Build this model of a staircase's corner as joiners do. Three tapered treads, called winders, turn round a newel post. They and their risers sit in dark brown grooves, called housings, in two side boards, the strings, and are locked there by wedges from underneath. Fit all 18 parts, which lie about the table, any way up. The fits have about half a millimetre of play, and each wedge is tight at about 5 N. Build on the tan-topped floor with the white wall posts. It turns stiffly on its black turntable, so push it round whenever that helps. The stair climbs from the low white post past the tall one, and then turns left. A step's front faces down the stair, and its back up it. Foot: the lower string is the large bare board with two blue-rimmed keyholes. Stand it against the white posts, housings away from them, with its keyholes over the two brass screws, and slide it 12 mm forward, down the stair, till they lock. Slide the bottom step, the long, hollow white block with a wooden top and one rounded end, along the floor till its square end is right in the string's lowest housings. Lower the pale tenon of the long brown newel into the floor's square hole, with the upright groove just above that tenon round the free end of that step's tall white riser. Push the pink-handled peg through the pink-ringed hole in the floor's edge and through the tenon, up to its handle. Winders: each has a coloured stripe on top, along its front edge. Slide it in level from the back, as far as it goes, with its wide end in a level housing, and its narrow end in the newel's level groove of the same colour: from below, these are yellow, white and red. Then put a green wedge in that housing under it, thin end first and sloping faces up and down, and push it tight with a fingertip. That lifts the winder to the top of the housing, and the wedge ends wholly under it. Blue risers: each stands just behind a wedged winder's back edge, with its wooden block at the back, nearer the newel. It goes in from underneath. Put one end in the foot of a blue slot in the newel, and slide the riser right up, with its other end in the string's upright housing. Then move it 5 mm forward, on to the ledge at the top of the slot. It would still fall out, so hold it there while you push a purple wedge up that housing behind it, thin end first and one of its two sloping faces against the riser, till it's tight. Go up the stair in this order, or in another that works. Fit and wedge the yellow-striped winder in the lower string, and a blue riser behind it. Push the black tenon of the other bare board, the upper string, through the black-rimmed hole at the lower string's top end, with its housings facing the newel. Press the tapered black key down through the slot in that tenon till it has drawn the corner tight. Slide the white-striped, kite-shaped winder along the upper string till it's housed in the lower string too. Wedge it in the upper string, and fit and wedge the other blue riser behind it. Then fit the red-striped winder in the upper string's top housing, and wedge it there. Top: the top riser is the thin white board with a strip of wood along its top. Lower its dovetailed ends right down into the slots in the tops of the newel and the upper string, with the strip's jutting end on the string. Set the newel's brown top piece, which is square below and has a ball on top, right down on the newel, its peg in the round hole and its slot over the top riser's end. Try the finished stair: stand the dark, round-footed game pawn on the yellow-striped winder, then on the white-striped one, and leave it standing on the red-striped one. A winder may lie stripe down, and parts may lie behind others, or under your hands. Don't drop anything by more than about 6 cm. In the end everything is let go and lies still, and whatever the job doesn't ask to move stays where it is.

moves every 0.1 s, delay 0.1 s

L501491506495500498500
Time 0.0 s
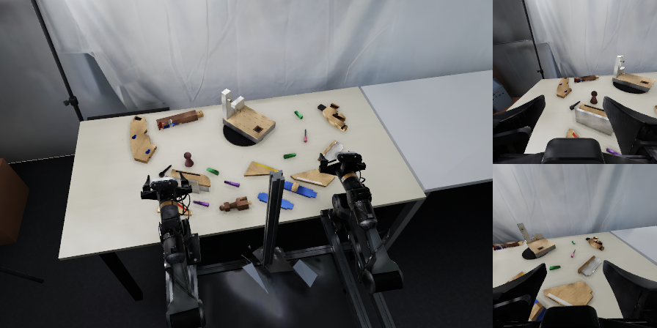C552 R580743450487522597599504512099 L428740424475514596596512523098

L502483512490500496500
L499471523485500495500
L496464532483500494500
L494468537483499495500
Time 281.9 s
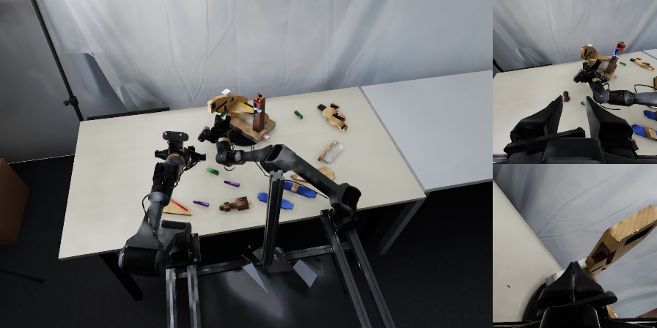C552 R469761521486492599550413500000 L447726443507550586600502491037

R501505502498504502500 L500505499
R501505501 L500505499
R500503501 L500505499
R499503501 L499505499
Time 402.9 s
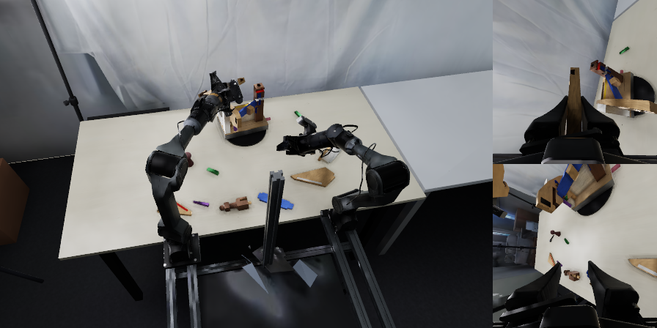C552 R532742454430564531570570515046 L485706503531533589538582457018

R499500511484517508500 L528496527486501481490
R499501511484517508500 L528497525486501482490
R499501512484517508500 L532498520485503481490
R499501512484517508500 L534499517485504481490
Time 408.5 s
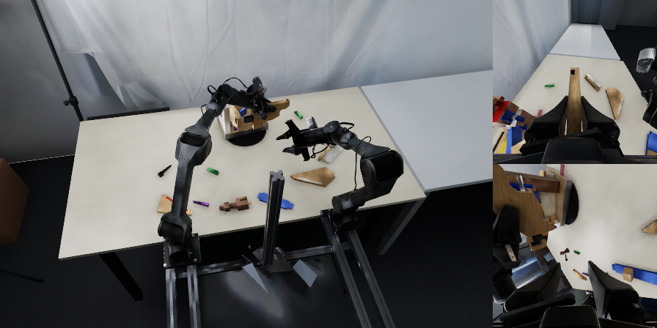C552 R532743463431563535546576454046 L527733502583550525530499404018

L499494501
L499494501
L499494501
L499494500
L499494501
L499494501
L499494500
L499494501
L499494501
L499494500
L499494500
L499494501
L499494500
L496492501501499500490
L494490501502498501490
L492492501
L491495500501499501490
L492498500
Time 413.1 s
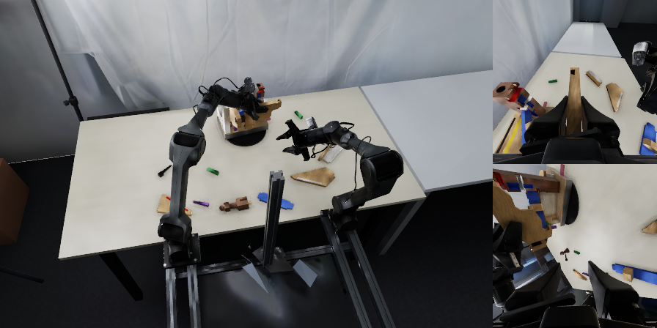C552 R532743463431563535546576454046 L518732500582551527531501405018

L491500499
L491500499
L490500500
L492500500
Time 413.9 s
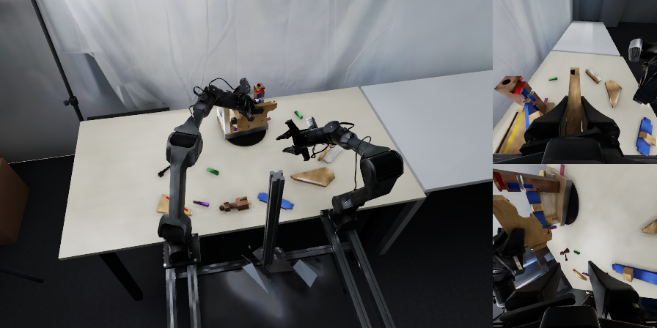C552 R532743463431563535546576454046 L514732498582551527531501405018

L493501502
L494501502
L496500502
L498499501500499499490
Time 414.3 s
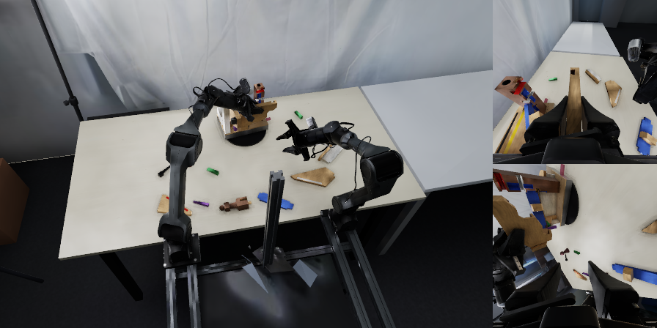C552 R532743463431563535546576454046 L514732498582551527530501405018

L497499501
L497500501
L497500501
L497500501
L497500502
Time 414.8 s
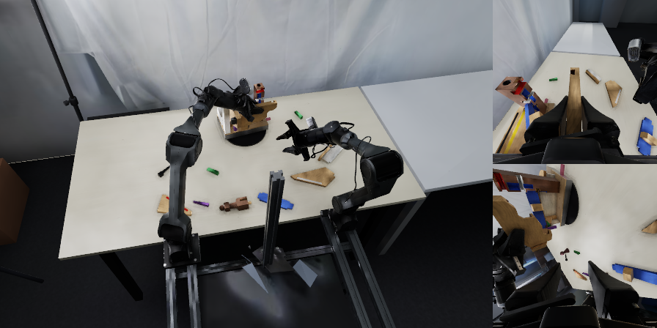C552 R532743463431563535546576454046 L514731498582551527531501405018

L497500502
L497500501
L498500501
L498500501
L498500501
L497500501
L497500501
L498500501
L498500502
L498500501
L498500501
L498500501
L498500501
L498500501
L498500501
L498500501
L498500501
L498500501
L498500501
L498500501
L500501501
L503503501
L504504500
L505504500
L505504500499501500528
L505504499499501500528
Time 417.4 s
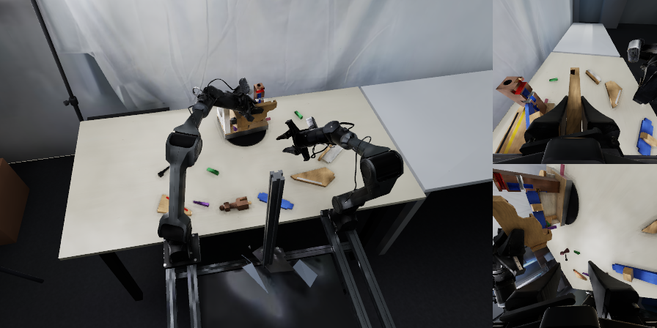C552 R532743463431563535546576454046 L514731498582550527531501405022

L506504499499501500519
L508504498
L509504498
L509504498
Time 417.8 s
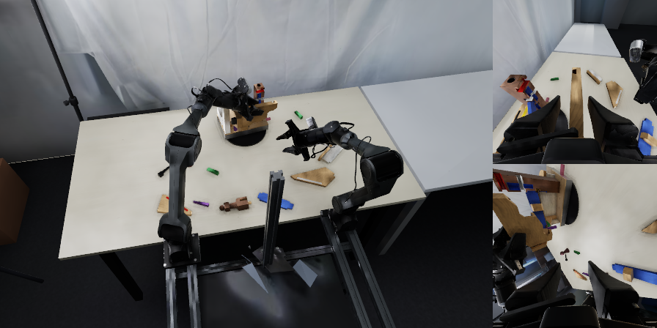C552 R532743463431563535546576454046 L513731499582550528532501405045

L509504498
L509504498
L509504498
L500499496
L491494493
L488492492
L488492492
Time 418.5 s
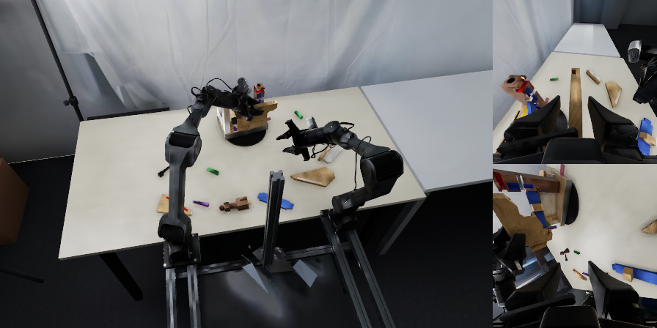C552 R532743463431563535546576454046 L512730498582550528532500405045

L490494493
L492497493
L493498493
L493498493
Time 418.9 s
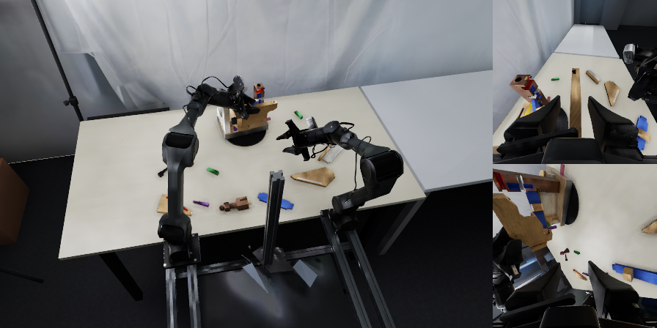C552 R532743463431563535546576454046 L509728497582550528532500405045

L494498494
L496500495
L498501495
L499502496
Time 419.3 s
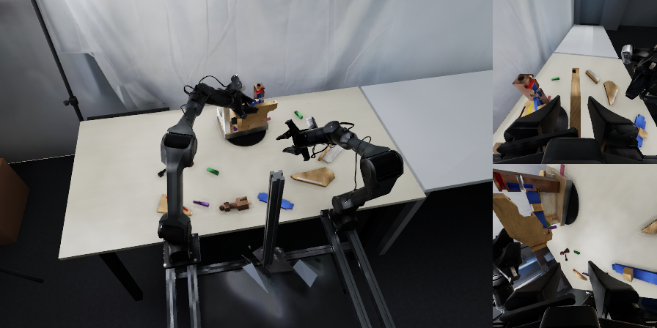C552 R532743463431563535546576454046 L507727497582549528532500405045

L500502496
L500502496
L499502496
L500502496
L500502496
L500502496
L500502496
L500502496
L500501497
L500500498
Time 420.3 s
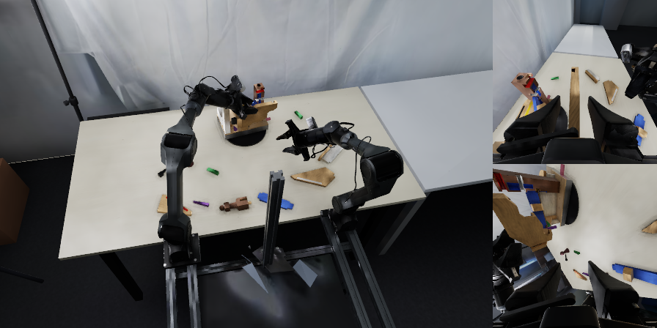C552 R532743463431563535546576454046 L507727496582550527532500405045

hold
hold
hold
L488494497500499501483
L475489494499498502483
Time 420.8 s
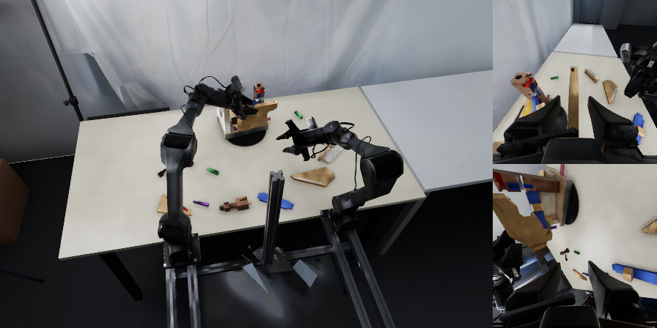C552 R532743463431563535546576454046 L507727496582550527531500405036

L463487493498494504491
L458488494497491506500
L459491494496490507500
L459494494495488507500
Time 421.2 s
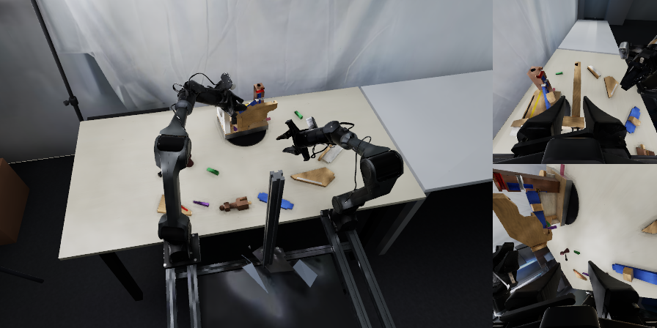C552 R532743463431563535546576454046 L495722494578554532537501407028

L458496493495487508500
L459496493495486508500
L458504494493486508500
L458512496492486508500
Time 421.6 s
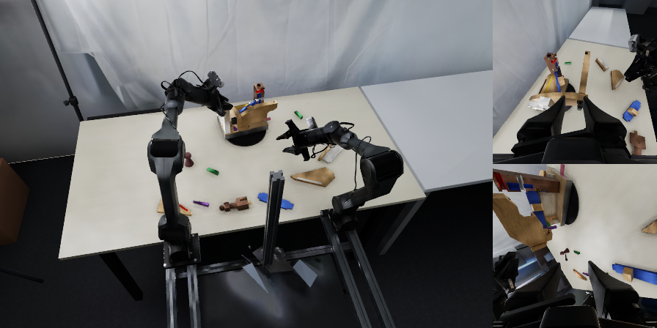C552 R532743463431563535546576454046 L480719491566564540550502414028

L465515497492489507500
L469523499491490507500
L470529500490491507500
L470534500489491507500
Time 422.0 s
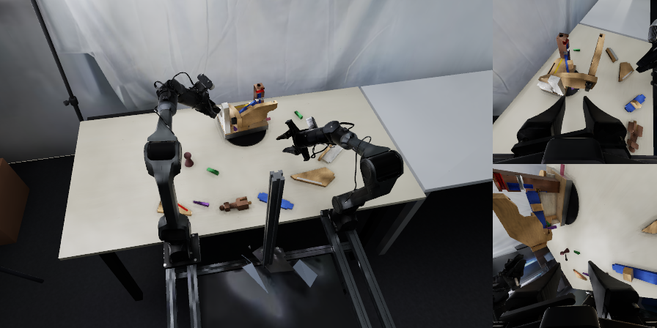C552 R532743463431563535546576454046 L469725490555573541559500420028

L469536500489491508500
L468539499488491508500
L467540499488491508500
L477529500491494505500
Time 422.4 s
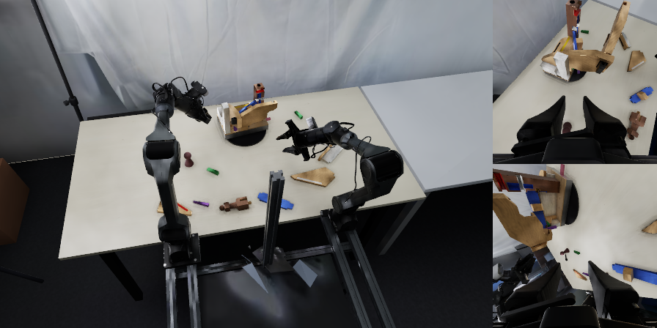C552 R532743463431563535546576454046 L459736489545582536566497425028

L478528498491494505500
L475531496490493506500
L470536494489492507500
L477528496491494505500
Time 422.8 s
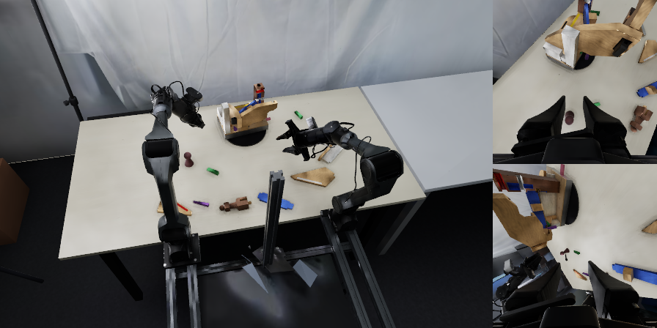C552 R532743463431563535546576454046 L451744487537588531571495430028

L476527494491494505500
L473529493490493506500
L469534490489492508500
L477527493491494506500
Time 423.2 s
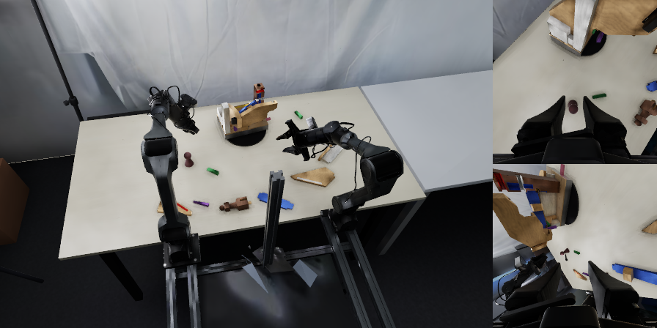C552 R532743463431563535546576454046 L443751485529593525575494435028

L476526491491494506500
L473527489491493506500
L468531486489492508500
L476525490491494506500
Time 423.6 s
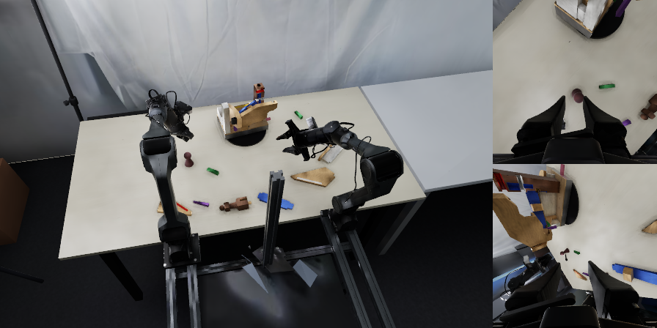C552 R532743463431563535546576454046 L436757482522596519579494439028

L476525488491494506500
L473526486491494507500
L469529483489493507500
L476523487492495506500
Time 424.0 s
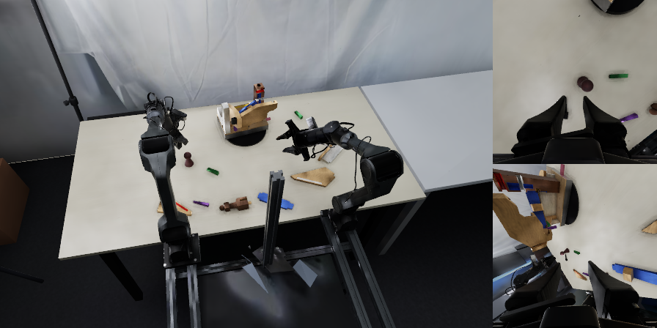C552 R532743463431563535546576454046 L428764477513599511583495444028

L480522489493495505500
L483521490494496505500
L484521491494496504500
L485520492495496504500
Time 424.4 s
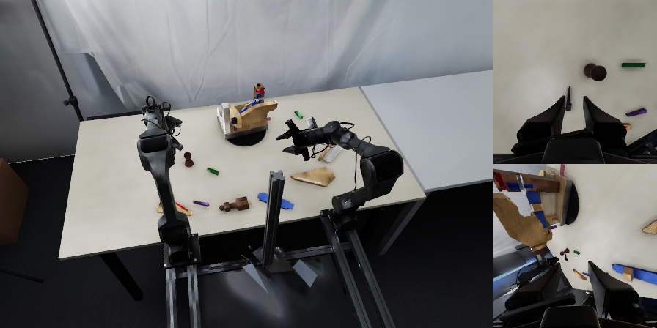C552 R532743463431563535546576454046 L421770472507600502585495448028

L487517494496497503500
L491516497498498502500
L494516500
L496516501500498501500
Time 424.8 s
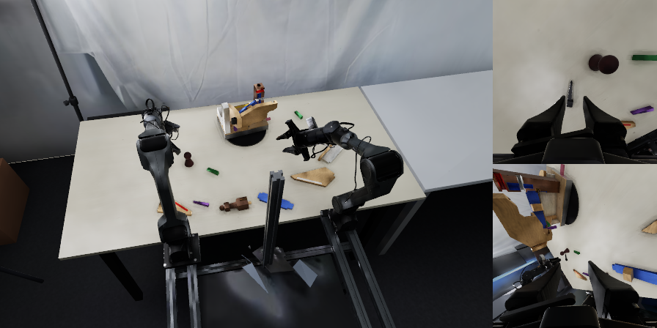C552 R532743463431563535546576454046 L418774470505600498586495450028

L497515501
L496515501499499502500
L496514501
L497511502
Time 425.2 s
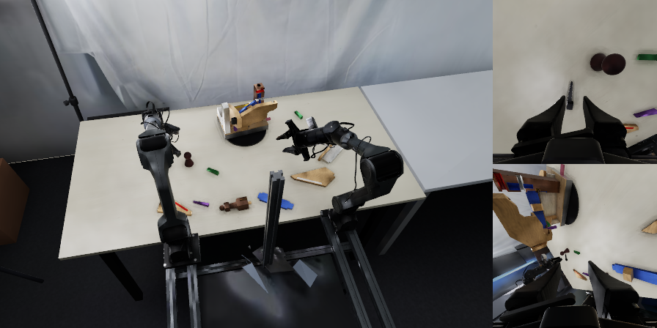C552 R532743463431563535546576454046 L418777470505600498587495450028

L498508502
L498506502
L498506502
L498506502
L498506502
L498506502
L498506502
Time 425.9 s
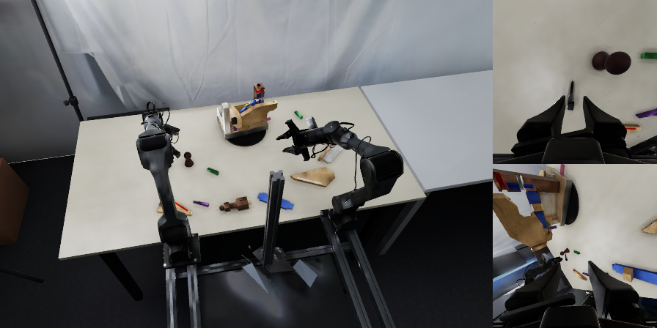C552 R532743463431563535546576454046 L417778470504600497587495450028

L499505501
L499503501
hold
hold
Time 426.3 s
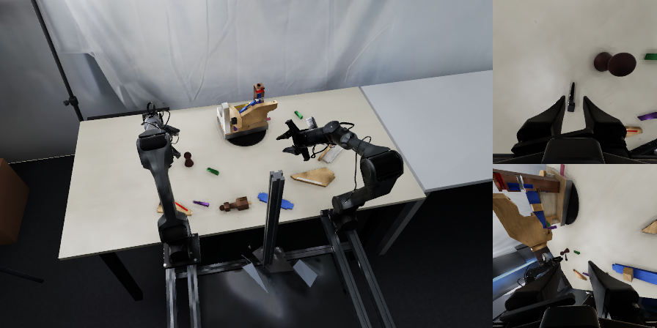C552 R532743463431563535546576454046 L417779470504600497587496451028

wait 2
L499507501501504500500
L498514502501508500500
L499518502501509501500
L499518501501508501500
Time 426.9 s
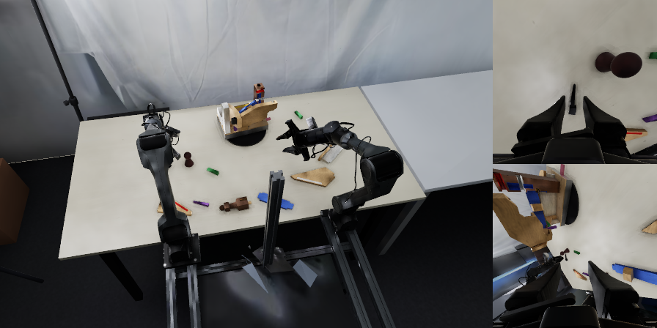C552 R532743463431563535546576454046 L417782471503600498585496447028

L499515500501506501500
L500512500501505500500
L500510500500504500500
L500509499
